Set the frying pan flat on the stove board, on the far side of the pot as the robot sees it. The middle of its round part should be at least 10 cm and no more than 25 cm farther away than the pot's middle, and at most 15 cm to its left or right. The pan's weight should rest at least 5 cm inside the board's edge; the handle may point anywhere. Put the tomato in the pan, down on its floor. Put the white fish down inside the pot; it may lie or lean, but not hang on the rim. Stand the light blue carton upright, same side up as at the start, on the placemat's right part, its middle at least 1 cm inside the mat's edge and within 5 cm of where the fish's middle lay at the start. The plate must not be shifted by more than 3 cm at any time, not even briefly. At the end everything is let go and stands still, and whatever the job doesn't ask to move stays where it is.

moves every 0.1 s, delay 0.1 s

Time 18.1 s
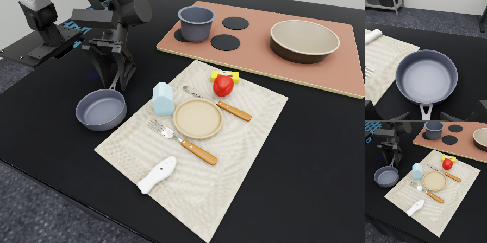C553 R452589345486551415401501516047

hold
hold
hold
R500499500499500500460
R500499500499500500460
R500498500499501500466
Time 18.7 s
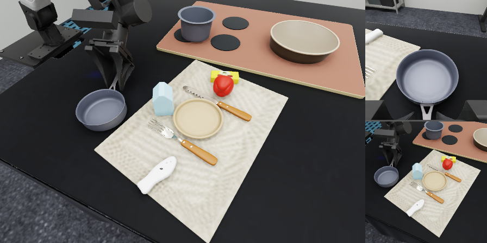C553 R452590345487551415401501516013

R500498500499500500487
R500498500499501500489
R500498500499501500489
R500498499499501500489
R499488499
R499478499
R499459500
R499441500
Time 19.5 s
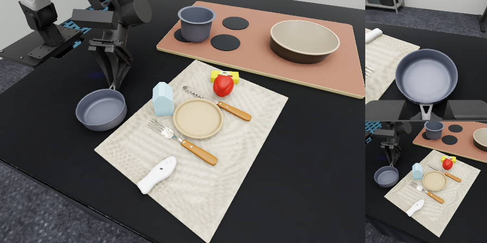C553 R451589346485552416401498516012

R501433498498501497490
R502435498498501496490
R499456500
R495475502
R493487502
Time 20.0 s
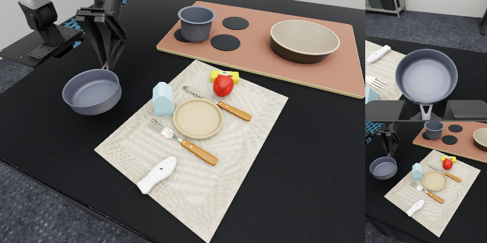C553 R453573345487551415401501516012

R496488501
R499486500
R500486499
R501486499498501497490
R502487498498500497490
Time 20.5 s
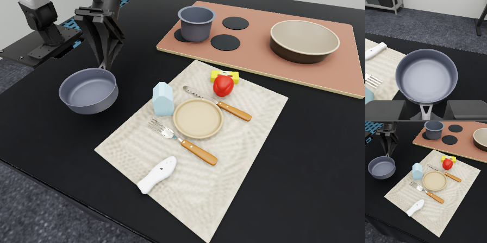C553 R451572346485552416401498516012

R502490498498500497490
R501494499
R501499499
hold
hold
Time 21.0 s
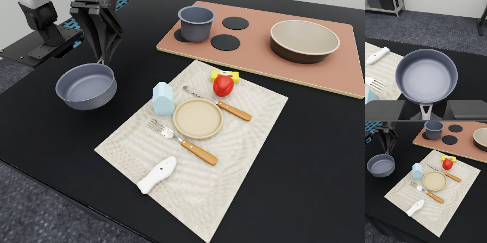C553 R452569346486551415401501516012

R501490499499494501490
R502479500499487501490
R508469503499480500490
R512466506500475499490
R522478511501471501490
R530492516502469503490
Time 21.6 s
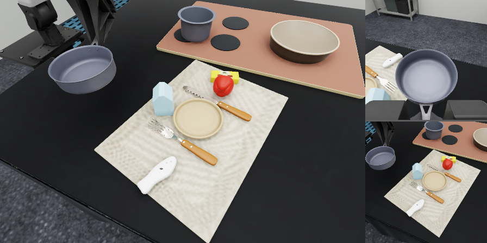C553 R454555346504548412400504497012

R537508520502468505490
R541517524502467505490
R544520528502466503490
R545519527501466502490
R546517526501467500490
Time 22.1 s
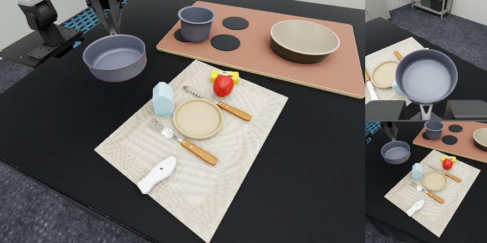C553 R465557353530551420407500464012

R547516526500467499490
R547518527500466499490
R547522529500466500490
R546527530500466502490
R547530531500465503490
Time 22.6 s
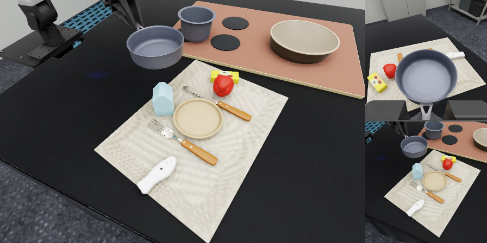C553 R479557360557549434424501435012

R546532531501465503490
R545530531501465502490
R546526532500465501490
R547520532500465499490
R550515533499465498490
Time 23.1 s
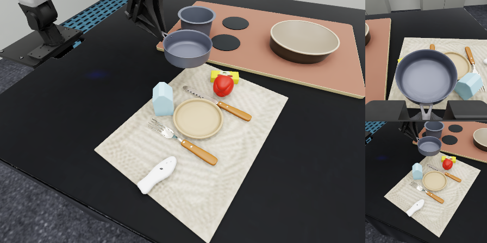C553 R490567368572555458450500413012

R551511533499464496490
R551510533499464496490
R549513534499464496490
R546515534499464497490
R544517536499464498490
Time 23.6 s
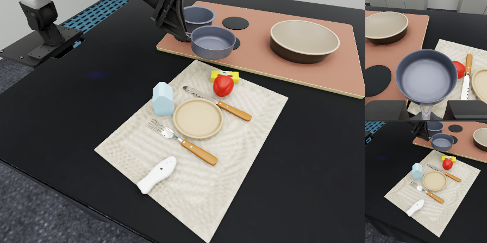C553 R505570376583554486483500401012

R543518537500464498490
R540520538500464499490
R534527538501464501490
R526533537501466503490
R516534533502472504490
